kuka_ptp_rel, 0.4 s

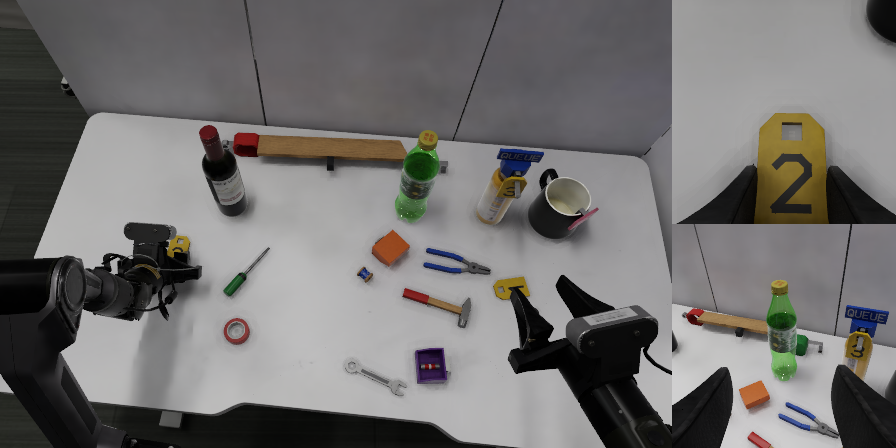R joints 21 37 -35 3 21 -3, 237 -220 347, 89 36 -29, 37 -93 -4, 51. L joints 8 113 -31 12 -30 -5, 366 344 13, 66 0 -76, 1 -100 0, 37. Camera -4 -7 938, 46 5 -89, 12 -99 0

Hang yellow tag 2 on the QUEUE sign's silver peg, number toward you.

R: GRIP(51.5)
L: PTP_REL {A1 -0.32, A2 -5.00, A3 -0.02, A4 1.43, A5 5.06, A6 -2.01}
L: GRIP(26.2)
